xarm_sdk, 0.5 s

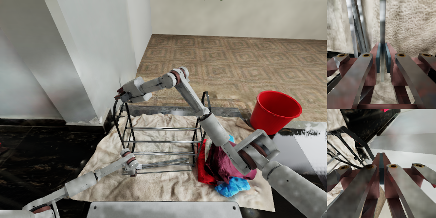R 642 209 596, 43 70 -57, 30 49 82, 0. L 520 185 71, 11 0 -99, -99 -6 -11, 8. Base. Camera 113 1 1051, 71 0 -71, 0 -100 0
right.set_servo_cartesian([642.2, 208.7, 595.8, 124.9, -0.3, 148.4])
right.set_gripper_position(0)
left.set_servo_cartesian([519.5, 184.7, 70.9, -173.7, -0.3, -86.7])
left.set_gripper_position(87)
base.move(0.0, 0.0, 0.0)

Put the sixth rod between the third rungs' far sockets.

right.set_servo_cartesian([642.1, 208.5, 595.6, 124.9, -0.2, 148.2])
left.set_servo_cartesian([513.3, 182.9, 97.7, -173.8, -0.5, -86.5])
left.set_gripper_position(0)
